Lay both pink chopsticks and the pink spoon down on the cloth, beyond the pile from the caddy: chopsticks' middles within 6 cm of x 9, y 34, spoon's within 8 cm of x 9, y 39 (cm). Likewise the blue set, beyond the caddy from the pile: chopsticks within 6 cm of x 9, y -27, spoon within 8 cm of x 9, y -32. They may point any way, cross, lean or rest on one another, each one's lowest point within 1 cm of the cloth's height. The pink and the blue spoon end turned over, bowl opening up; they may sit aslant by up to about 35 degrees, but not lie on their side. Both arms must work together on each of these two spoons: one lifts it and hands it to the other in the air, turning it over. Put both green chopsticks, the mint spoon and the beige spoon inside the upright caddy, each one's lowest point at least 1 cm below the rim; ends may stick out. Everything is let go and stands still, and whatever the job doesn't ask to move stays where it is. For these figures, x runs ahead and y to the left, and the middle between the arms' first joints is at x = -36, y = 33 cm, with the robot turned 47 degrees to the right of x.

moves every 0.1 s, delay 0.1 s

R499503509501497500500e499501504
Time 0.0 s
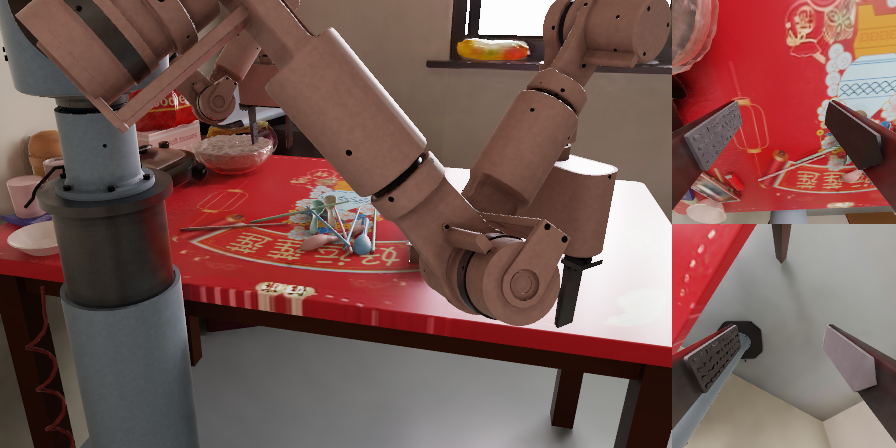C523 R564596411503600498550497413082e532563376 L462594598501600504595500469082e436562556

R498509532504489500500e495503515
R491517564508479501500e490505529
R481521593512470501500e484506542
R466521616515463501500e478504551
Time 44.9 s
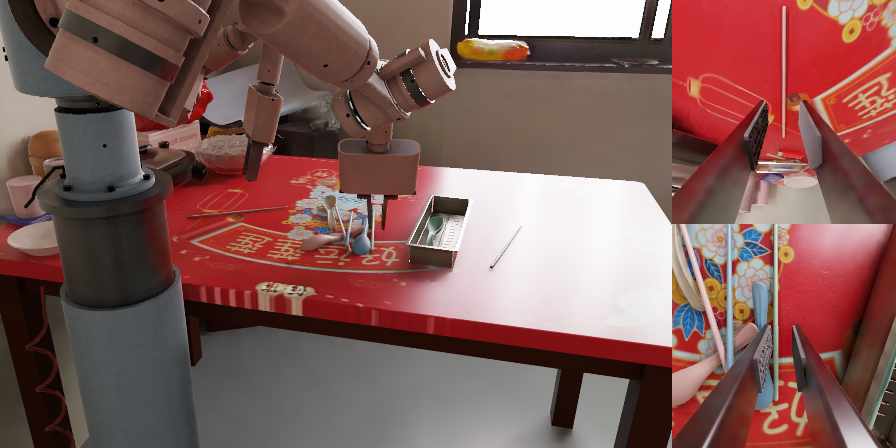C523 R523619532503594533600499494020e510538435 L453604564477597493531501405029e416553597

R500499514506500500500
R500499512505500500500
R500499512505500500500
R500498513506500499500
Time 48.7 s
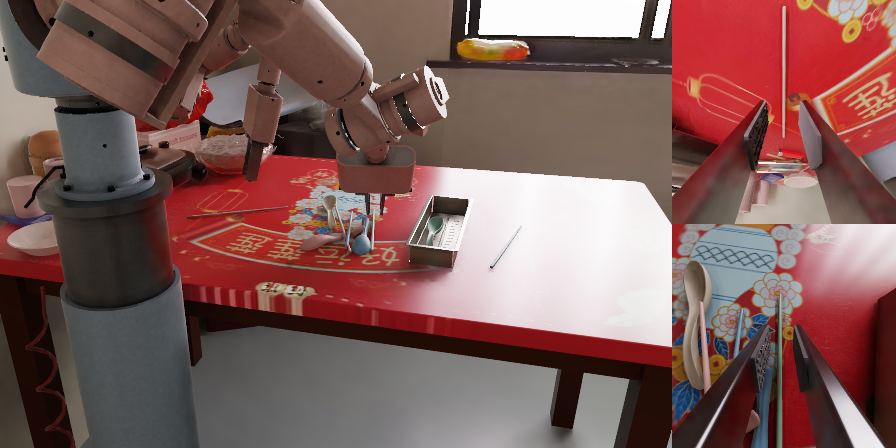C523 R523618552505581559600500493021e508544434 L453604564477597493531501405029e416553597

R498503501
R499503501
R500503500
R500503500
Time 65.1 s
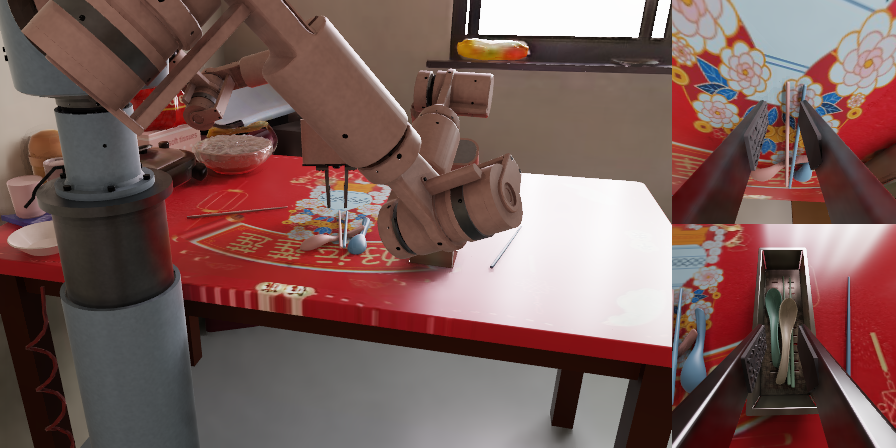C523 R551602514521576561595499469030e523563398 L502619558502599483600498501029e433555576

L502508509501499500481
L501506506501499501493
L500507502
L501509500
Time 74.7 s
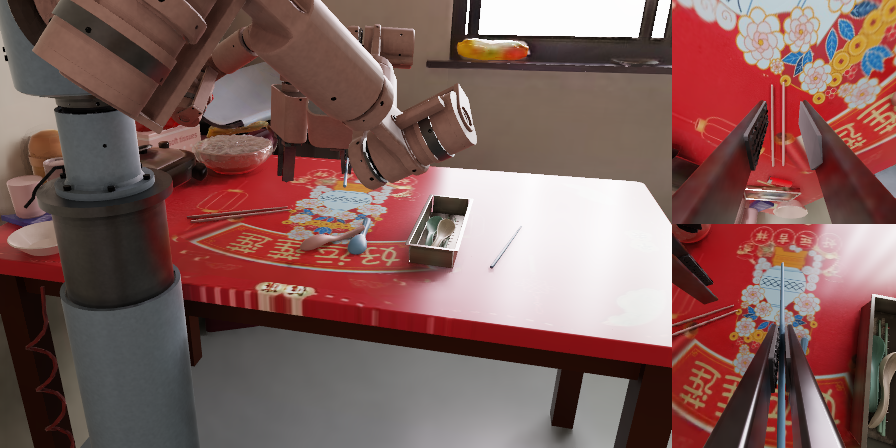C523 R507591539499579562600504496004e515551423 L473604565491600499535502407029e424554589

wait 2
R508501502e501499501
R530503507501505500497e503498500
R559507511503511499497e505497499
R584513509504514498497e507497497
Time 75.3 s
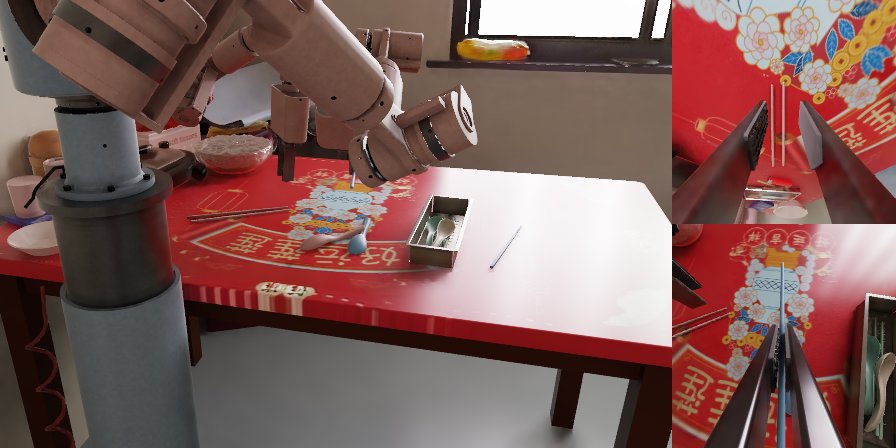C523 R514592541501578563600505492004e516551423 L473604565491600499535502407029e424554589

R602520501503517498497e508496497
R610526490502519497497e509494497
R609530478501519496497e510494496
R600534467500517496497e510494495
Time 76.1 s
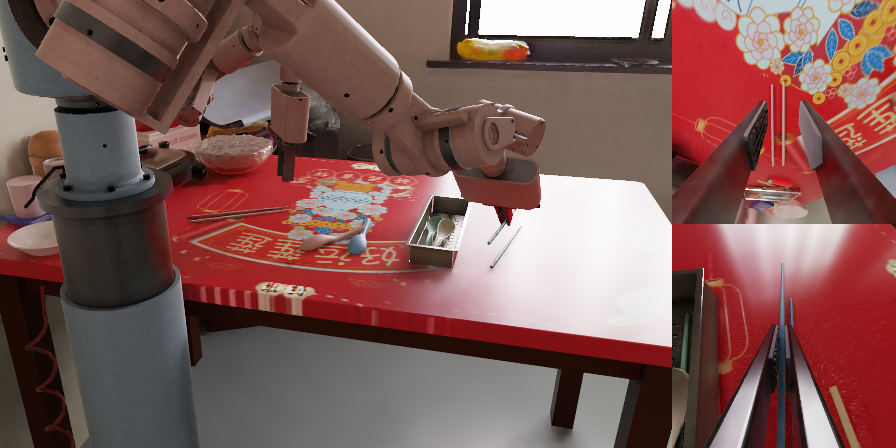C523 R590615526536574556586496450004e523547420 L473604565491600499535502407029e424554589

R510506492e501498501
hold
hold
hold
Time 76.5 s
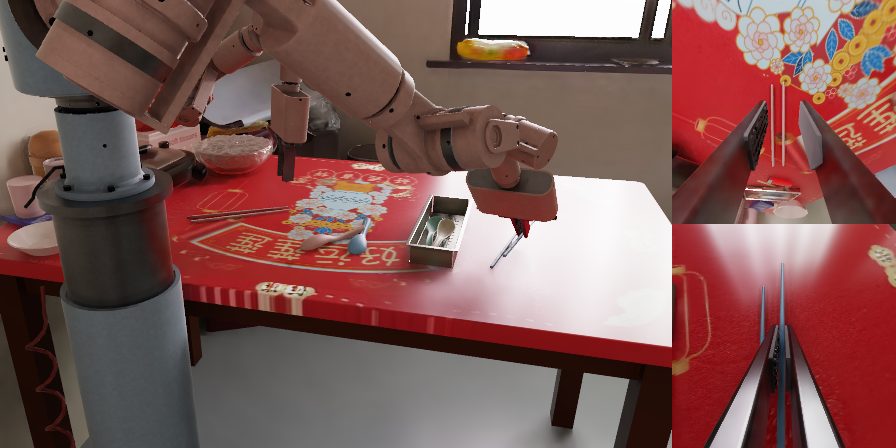C523 R596618522539575554585494447004e524546420 L473604565491600499535502407029e424554589

hold
R501503500
R501506500
R500507500
R500506501
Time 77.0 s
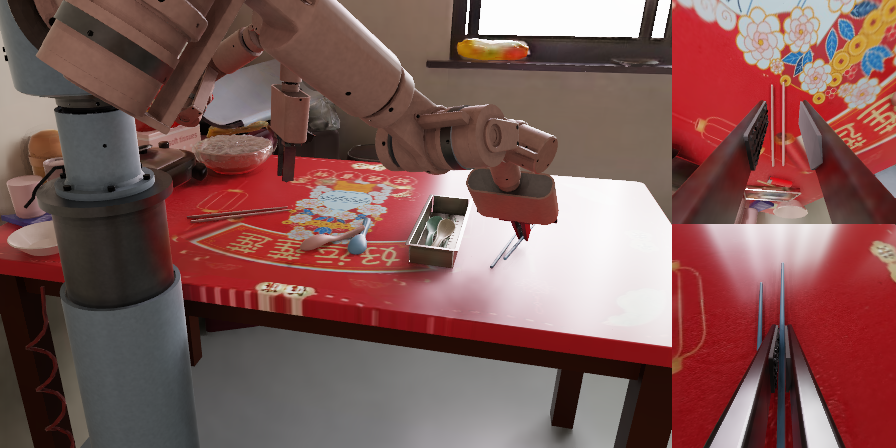C523 R596620522539575554585494447004e524546420 L473604565491600499535502407029e424554589

R500506501
R500505501
R500502500501501500514
R500500500501501500512e500504497
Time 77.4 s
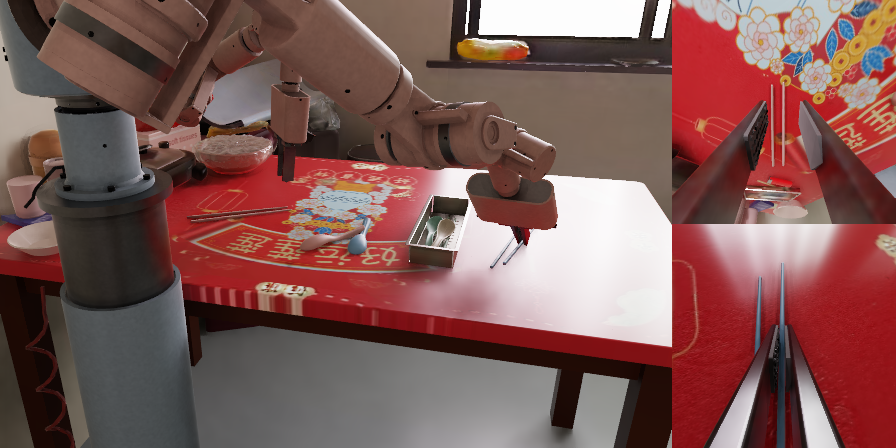C523 R596622522539574554584494447008e523545421 L473604565491600499535502407029e424554589

hold
hold
hold
hold
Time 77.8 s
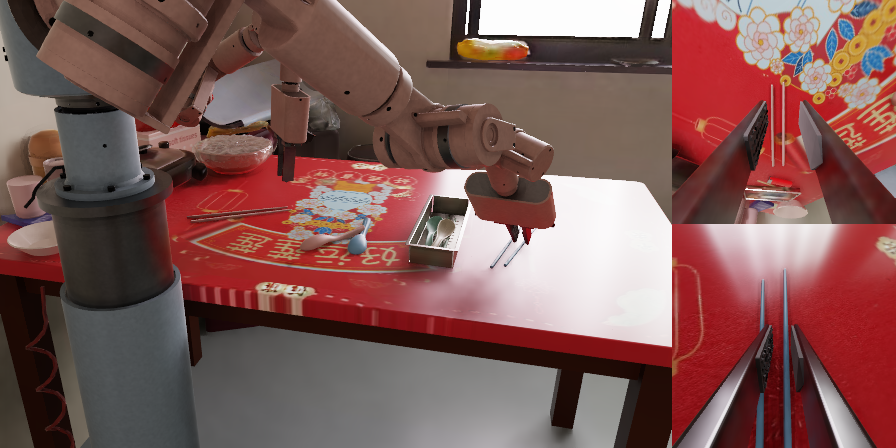C523 R596621523539574554584494447016e523545421 L473604565491600499535502407029e424554589

R499492500
R500485500
R501474500500499499514
R501466500500499499514
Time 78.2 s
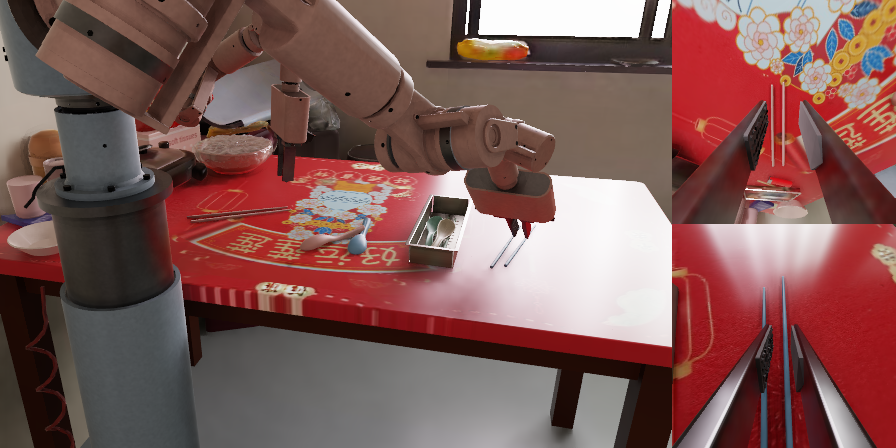C523 R595617523539574555584495447021e524546420 L473604565491600499535502407029e424554589

R501464499499500499505
R501463499
R501478500
R501494500
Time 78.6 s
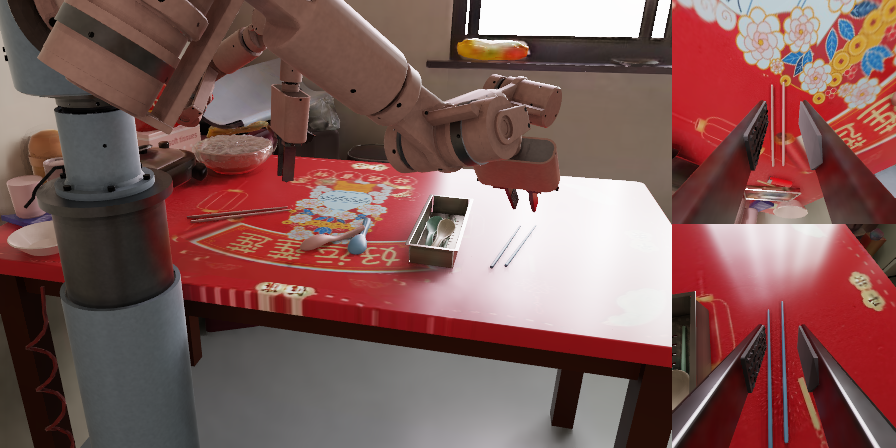C523 R595603523539574554584494447030e526545418 L473604565491600499535502407029e424554589

hold
hold
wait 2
L504501498500497500500e503500497
L517504492500490499500e509500490
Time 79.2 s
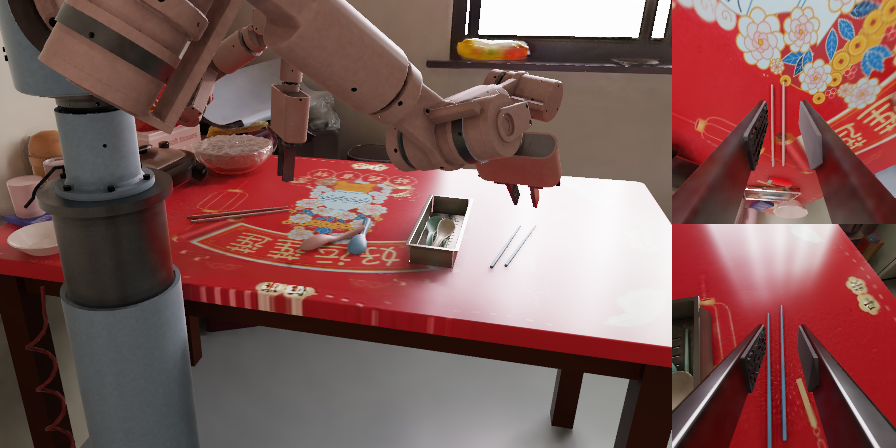C523 R595602523540574554584494447030e526545417 L473604564491600499536502407029e425554588

L533508486500481497500e517500481
L546510480500474496500e524500472
L553512475501470496500e528498464
L556513472501468496500e531495459
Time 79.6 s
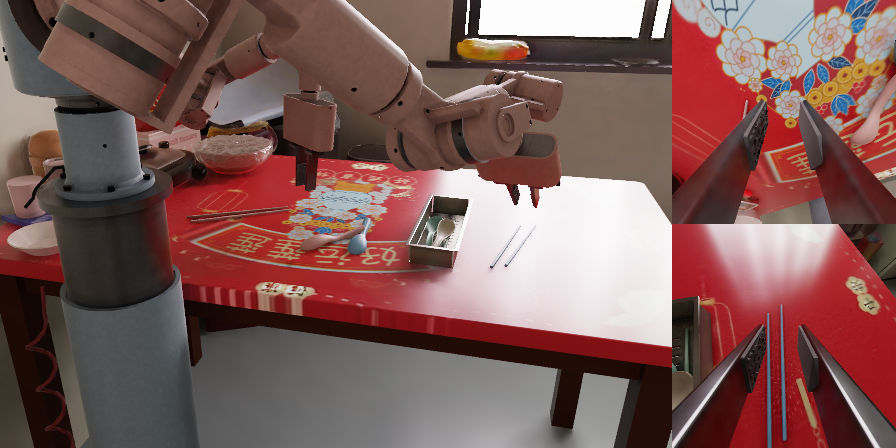C523 R595602523540574554584494447030e526545417 L487609559495600498565502424029e431554580

L554513471502468496500e530493456
L548512471503470497500e527491456
L540510472503474497500e524489458
L532508475503479497500e518490464
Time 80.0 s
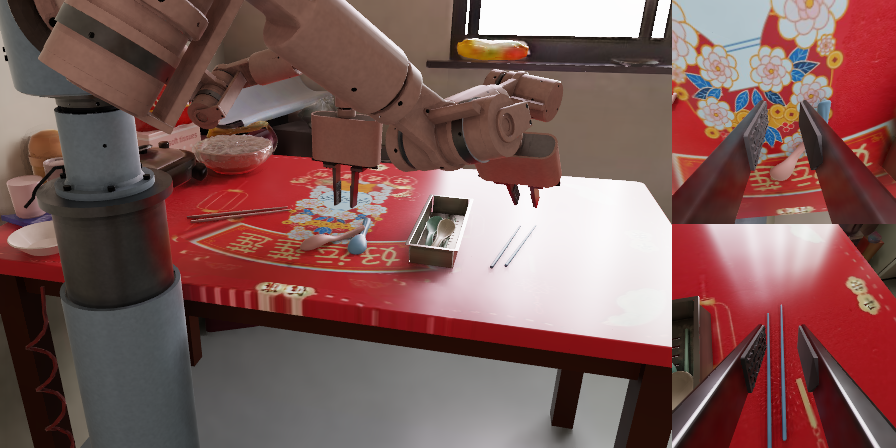C523 R595602523540574554584494447030e526545417 L509615548500600501593500463029e443552563

L523505480502485498500e513491472
L513502487501492499500e508494483
L505500494e503498493
hold
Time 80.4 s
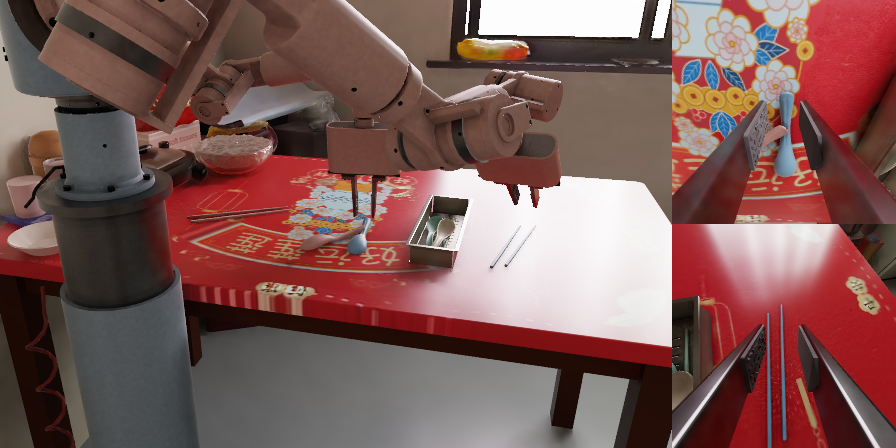C523 R595602523540574554584494447030e526545417 L517617541502600504598499481029e448548553

hold
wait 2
L501506503504499500500
L502511505508499501500
L501513501505500501500
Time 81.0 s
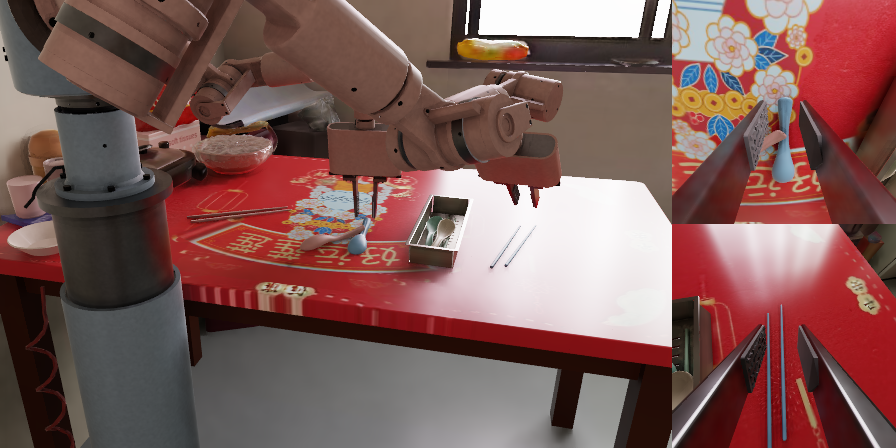C523 R595602523540574554584494447030e526545417 L517618542502600508599499483029e449548552

L501513499e501496505
L501508499e501495509
L500505503
L500504501
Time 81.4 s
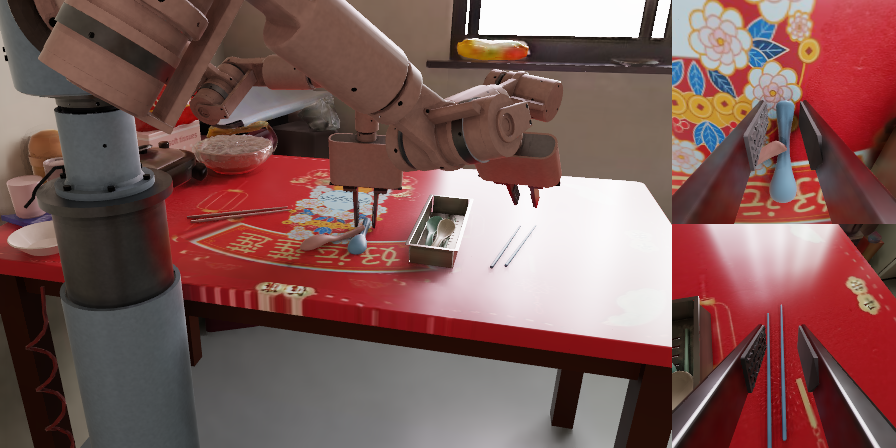C523 R595602523540574554584494447030e526545417 L518623542501599510598501483029e449547552

L499502500500500500470
L500501500500500500470
L500501500500500500486
L500500500500500500486
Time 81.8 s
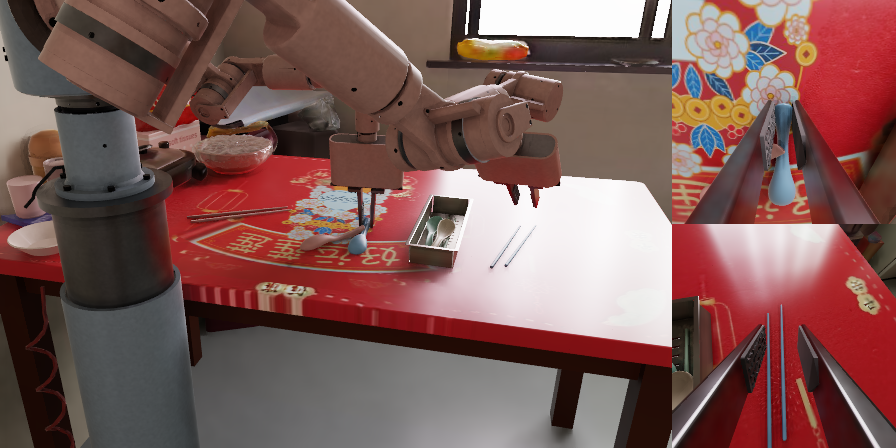C523 R595602523540574554584494447030e526545417 L518623542502599511598500483015e450546552

L500500500500500500486
L503499498
L506499497
L508499496
L508498496
L505491497e506488501
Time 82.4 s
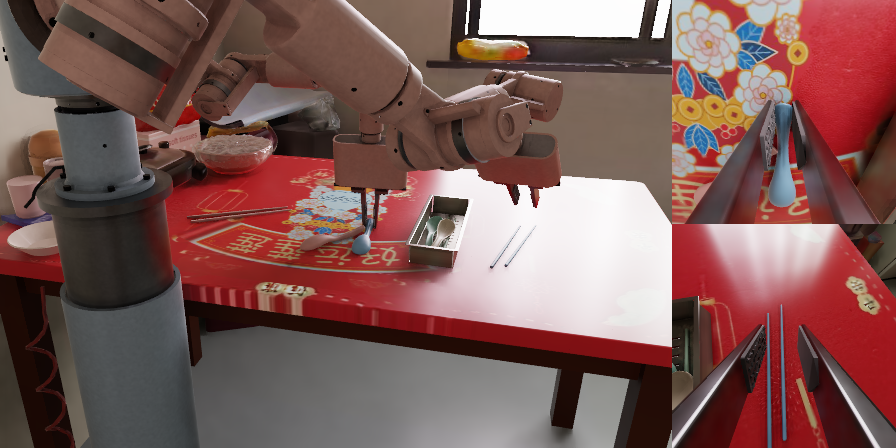C523 R595602523540574554584494447030e526545417 L520623542502599511598500483015e451544551

L502484498e504489506
L501472501
L500462501
L501476501
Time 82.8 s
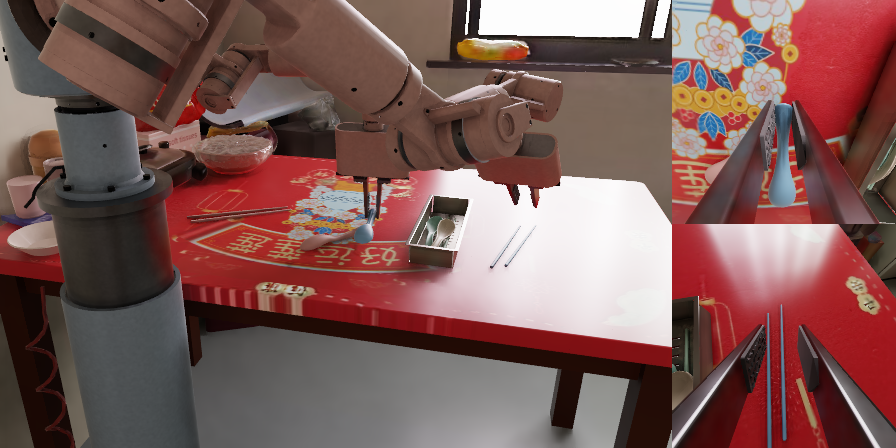C523 R595602523540574554584494447030e526545417 L521615540501599511598500483015e453540552

L501493501
hold
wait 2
L501502495498501500490e499502500
L506506482490502497490e496508503
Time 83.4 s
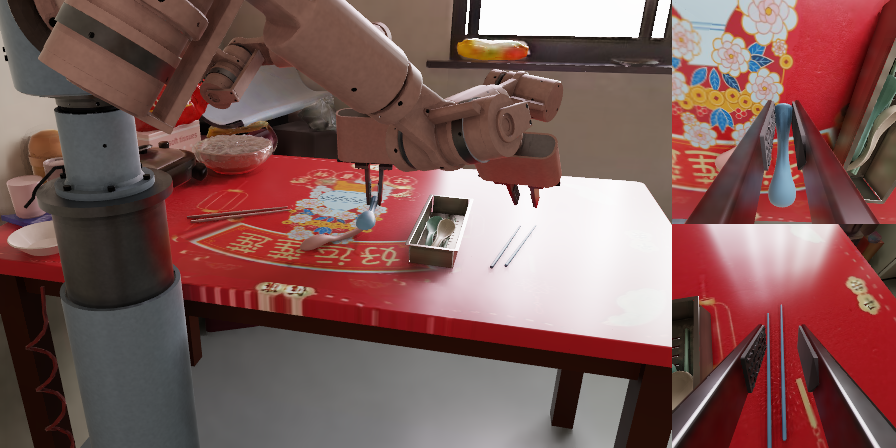C523 R595602523540574554584494447030e526545417 L522610541502599510598500482015e453538553

L513509467480503494490e490517507
L520506459473503490490e486524509
L527496460469501485490e481530511
L535484470467498480490e476534511
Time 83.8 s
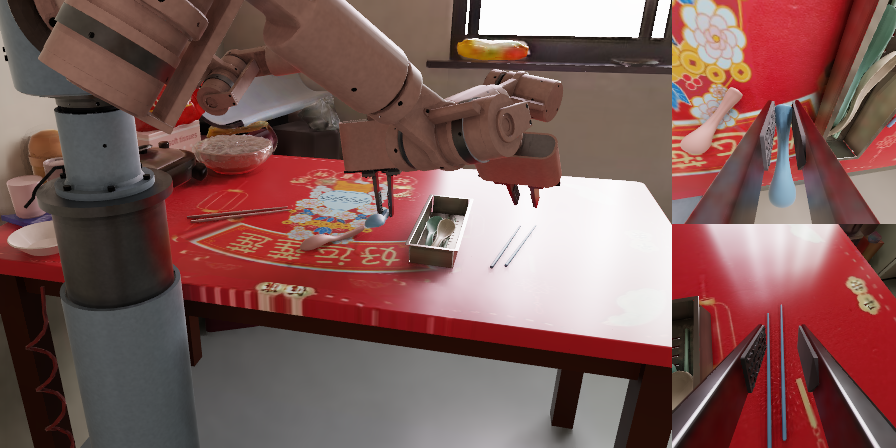C523 R595602523540574554584494447030e526545417 L529611526514597479596481480015e449545555

L541472489468494476490e473535510
L542464512472490474490e472533508
L539460535477486474490e471531506
L531461552483484476490e472527505
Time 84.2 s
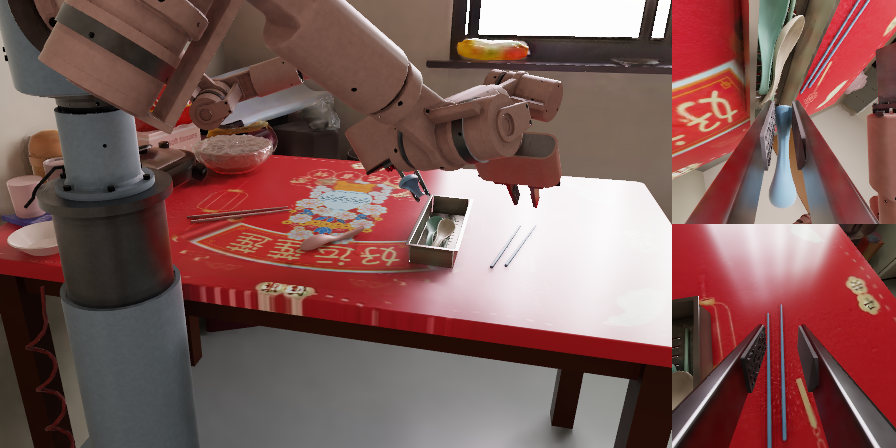C523 R595602523540574554584494447030e526545417 L547598525550567445582443505015e438559559

L521467559488484479490e475523503
L512477553493486485490e480518501
L505487534496491492490e488510500
L501496513499497497490e495504500
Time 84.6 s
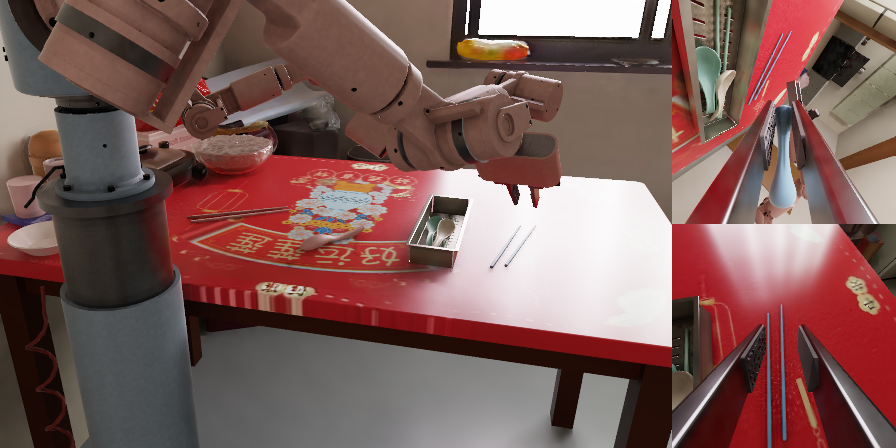C523 R595602523540574554584494447030e526545417 L555585547576542450560426529015e430567560

L500500502
hold
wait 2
R496503501502502505500e500501500
R482508502507507516500e498504500
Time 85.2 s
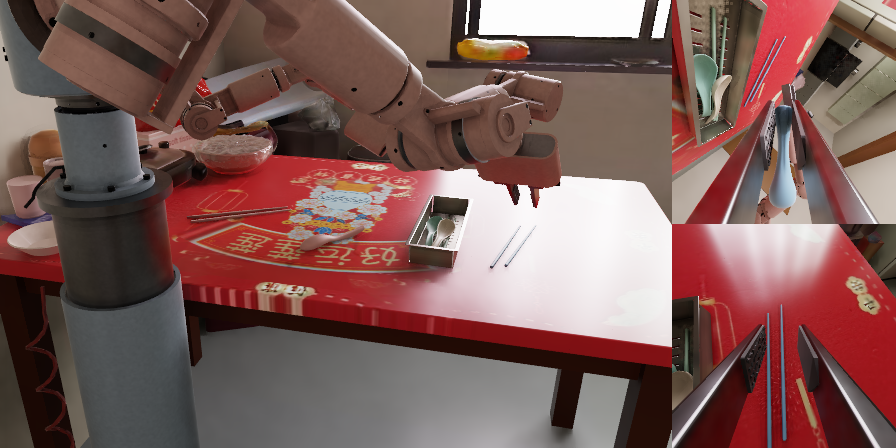C523 R595602523539574554584495446030e526545417 L555585548577540451558425531015e429568560

R463513505513513530500e495509500
R448513509517517543500e492512501
R439503513520519552500e491512502
R438486516522520558500e490514502
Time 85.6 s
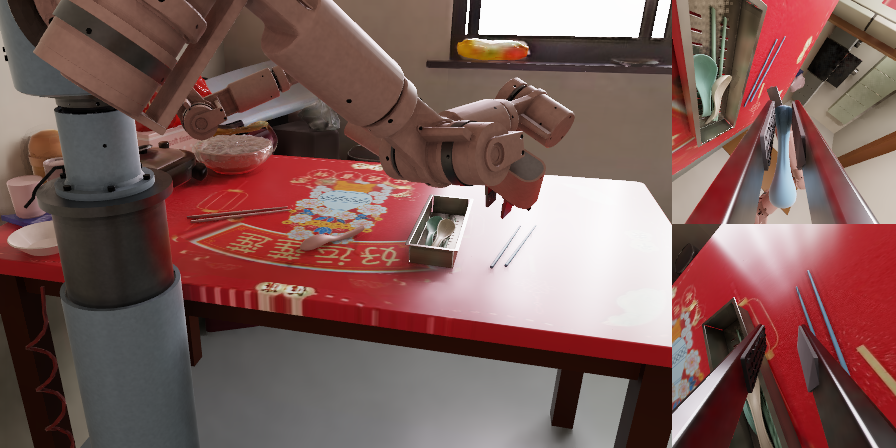C523 R579606525513576564560546434030e524549417 L555585548577540451558425530015e429568560

R445469515522519560500e489514501
R458455510522516558500e490514500
R473448503522513552500e490514499
R487450496519510543500e491513498
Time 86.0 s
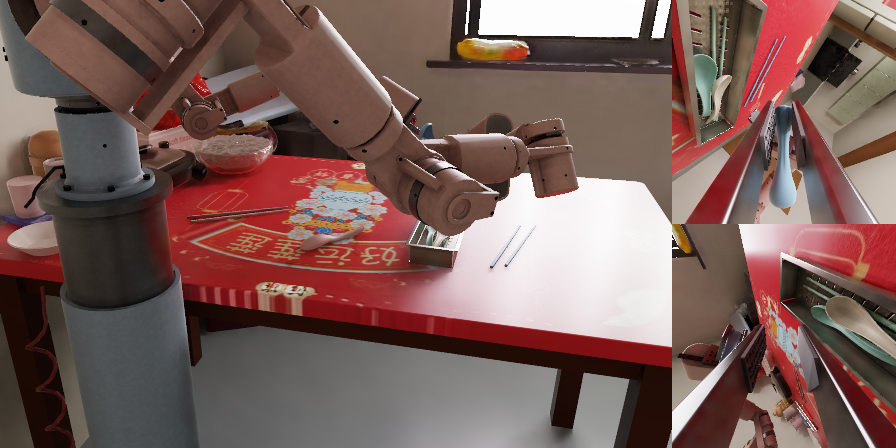C523 R558591530477545586480584450030e520554417 L555585548577540451558425530015e429568560

R496461492515506532500e494509498
R501476494510503518500e497505499
R501490498504502507500e498502500
R500498499
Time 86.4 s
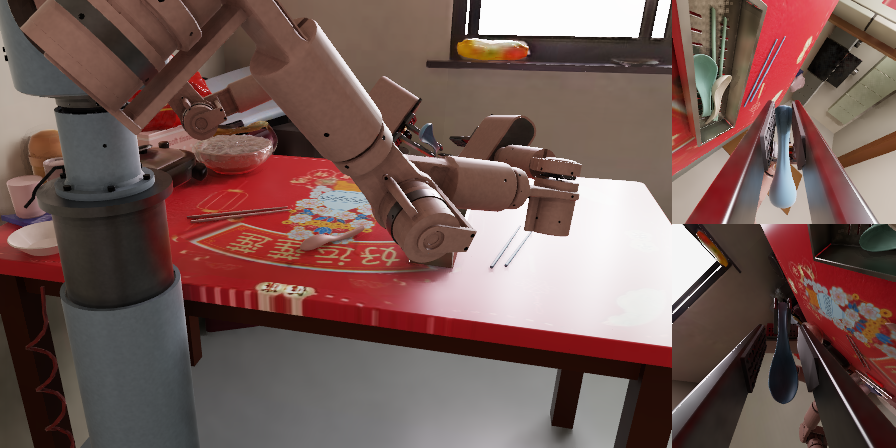C523 R556577528471518594444576468030e518557417 L555585548577540451558425530015e429568560

hold
hold
hold
R499501508e502494504
R496504524e504484512
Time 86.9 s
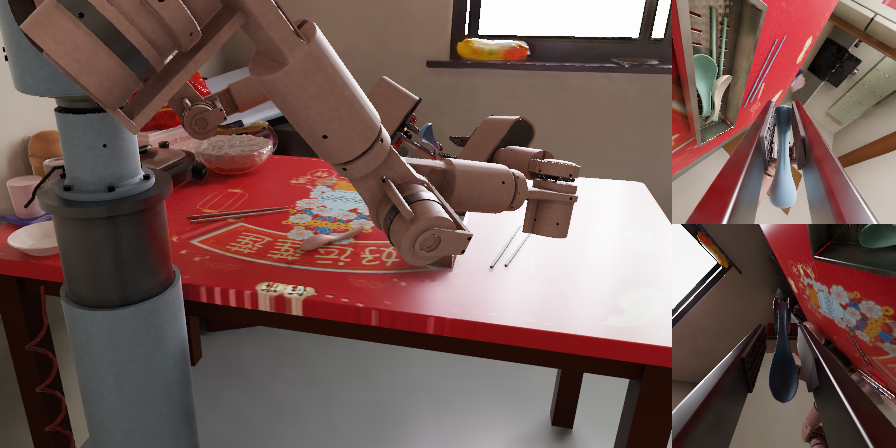C523 R556577528471517594443576469030e518557417 L555585548577540451558425530015e429568560

R490506536e505477518
R488503530e503480515
R493499513e501491507
R498499503
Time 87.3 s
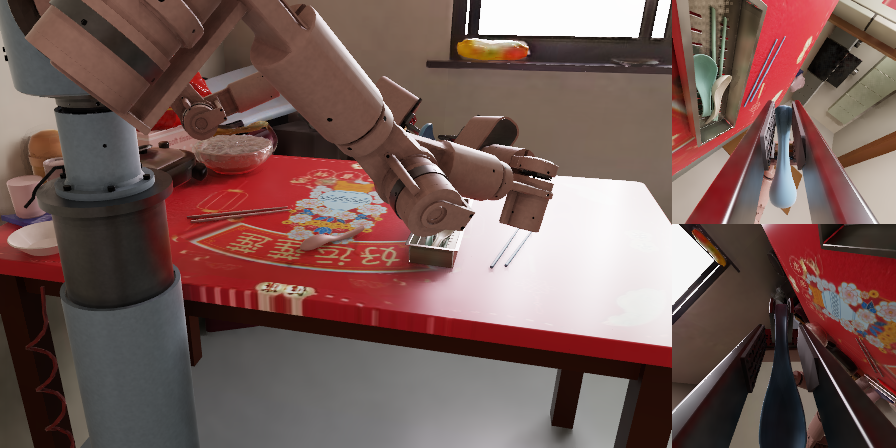C523 R552579539471517594443576469030e519551422 L555585548577540451558425530015e429568560

hold
hold
hold
R501500500500500499470
R500500500500500500470
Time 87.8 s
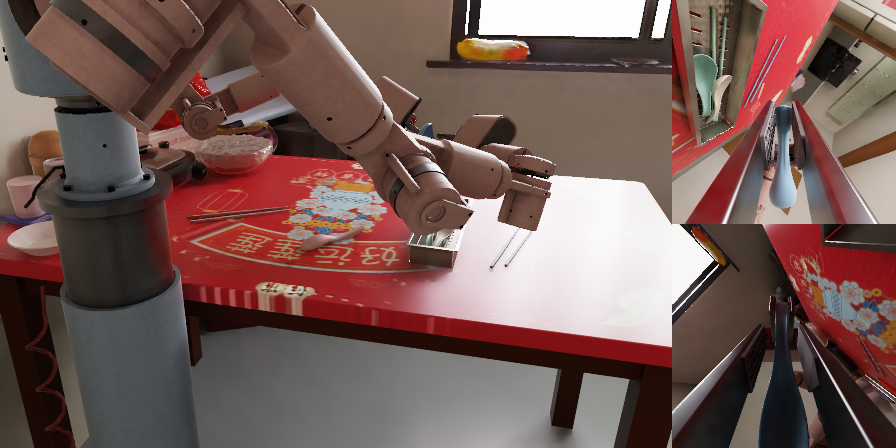C523 R552579540471517594443576469022e519551423 L555585549578540451558425531015e429568560

R500500500500500500487
R500500500500500500487
R500500500500500500487
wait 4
L500500501500499500516
L500500500500500500516
L500500500500500500507
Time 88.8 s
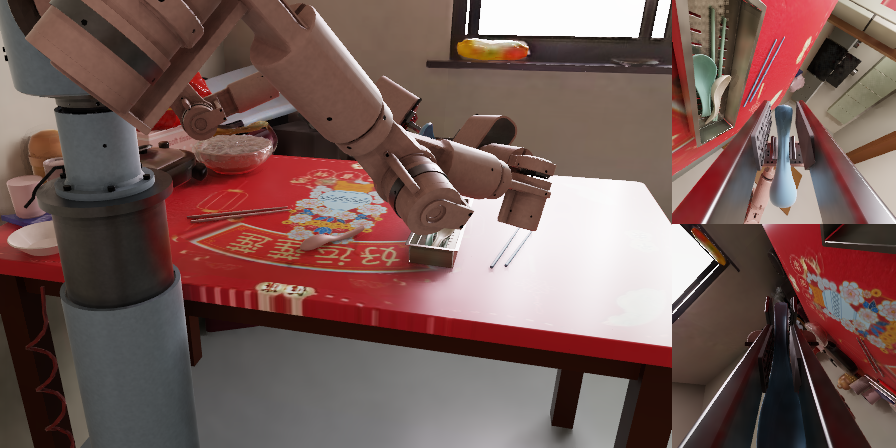C523 R552579540471517594443576469014e519551423 L555585548578540451558424531026e428568560

hold
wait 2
R502495494 L495493503
R503490489 L491487506
R504486484 L487482509
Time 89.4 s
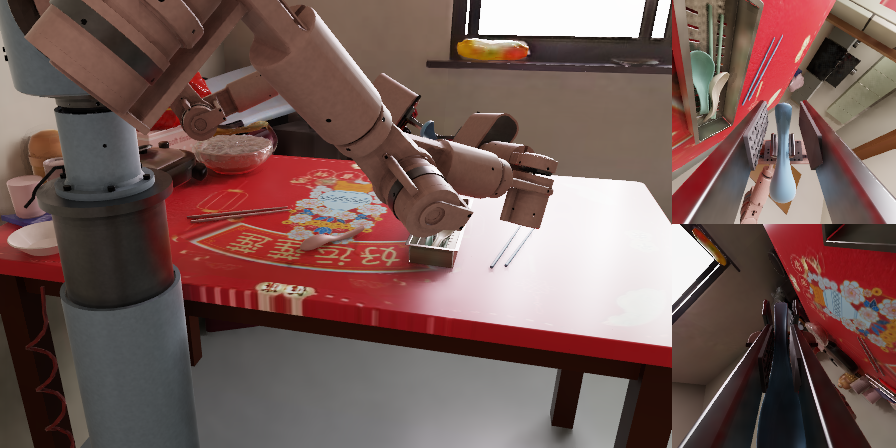C523 R552577538471517594443576469014e518552422 L554582549578539451558424531029e428568561

R505485480 L484479511e489502519
R504492488 L491487507e491501516
R501499497 L497499503
hold
